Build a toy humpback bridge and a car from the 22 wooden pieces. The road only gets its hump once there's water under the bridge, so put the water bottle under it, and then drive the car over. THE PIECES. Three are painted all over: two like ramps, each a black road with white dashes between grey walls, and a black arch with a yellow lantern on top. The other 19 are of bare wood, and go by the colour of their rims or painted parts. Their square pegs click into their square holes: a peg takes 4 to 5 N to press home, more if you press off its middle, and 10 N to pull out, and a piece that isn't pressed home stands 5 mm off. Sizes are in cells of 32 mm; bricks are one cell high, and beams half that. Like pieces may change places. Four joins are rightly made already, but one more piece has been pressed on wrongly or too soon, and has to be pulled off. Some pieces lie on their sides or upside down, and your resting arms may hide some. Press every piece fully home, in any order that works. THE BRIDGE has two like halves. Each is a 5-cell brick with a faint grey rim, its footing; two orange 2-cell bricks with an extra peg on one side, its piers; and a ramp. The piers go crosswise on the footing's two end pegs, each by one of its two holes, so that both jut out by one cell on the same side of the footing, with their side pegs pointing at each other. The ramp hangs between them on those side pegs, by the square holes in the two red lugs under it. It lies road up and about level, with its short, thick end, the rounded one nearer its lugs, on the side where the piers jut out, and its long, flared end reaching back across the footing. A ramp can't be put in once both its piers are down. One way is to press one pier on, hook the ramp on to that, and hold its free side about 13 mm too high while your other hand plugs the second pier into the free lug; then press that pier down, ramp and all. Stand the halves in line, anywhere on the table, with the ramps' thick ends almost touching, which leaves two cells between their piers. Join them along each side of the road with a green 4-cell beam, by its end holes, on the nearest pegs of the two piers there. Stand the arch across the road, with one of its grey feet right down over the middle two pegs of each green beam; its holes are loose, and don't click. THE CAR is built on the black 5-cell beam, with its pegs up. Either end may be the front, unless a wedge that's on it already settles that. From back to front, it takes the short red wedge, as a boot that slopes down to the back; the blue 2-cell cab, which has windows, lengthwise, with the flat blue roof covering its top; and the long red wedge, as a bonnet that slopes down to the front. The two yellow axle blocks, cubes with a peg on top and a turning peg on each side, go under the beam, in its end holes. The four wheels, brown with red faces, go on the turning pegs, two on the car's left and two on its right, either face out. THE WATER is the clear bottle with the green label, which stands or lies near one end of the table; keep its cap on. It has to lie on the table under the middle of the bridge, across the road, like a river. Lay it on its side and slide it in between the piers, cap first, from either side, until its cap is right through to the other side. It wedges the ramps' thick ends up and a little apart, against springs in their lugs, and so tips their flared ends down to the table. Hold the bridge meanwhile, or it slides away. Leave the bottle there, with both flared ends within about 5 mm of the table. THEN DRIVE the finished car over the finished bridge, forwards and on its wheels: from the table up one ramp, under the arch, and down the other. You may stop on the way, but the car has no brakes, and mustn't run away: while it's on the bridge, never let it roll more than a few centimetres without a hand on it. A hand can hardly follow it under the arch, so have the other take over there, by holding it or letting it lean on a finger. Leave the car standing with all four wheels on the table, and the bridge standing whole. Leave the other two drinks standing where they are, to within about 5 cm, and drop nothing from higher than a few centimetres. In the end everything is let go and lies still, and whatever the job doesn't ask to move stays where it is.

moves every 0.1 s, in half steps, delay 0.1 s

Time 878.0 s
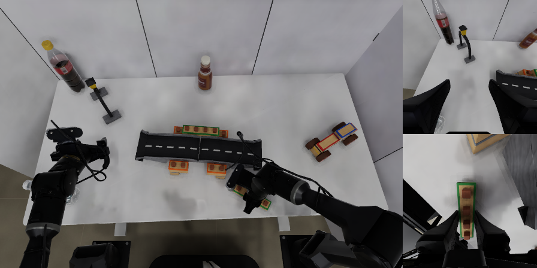C565 R545710293500600499551501586031 L421668325491568573599502510079

R502500504
R502500504
R500500504
R500500504
R500498504
R500498504
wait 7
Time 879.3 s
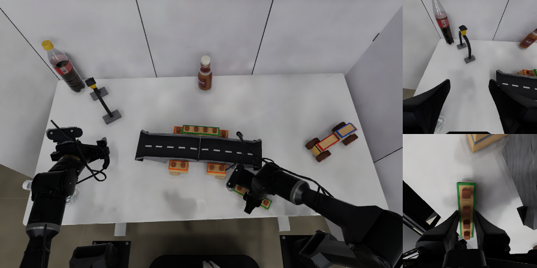C565 R546710293501600500550500586031 L421668325491568573599502510079

R498504501
R498510501499498498490
R497514499
R497516499
R499512498
R500508496
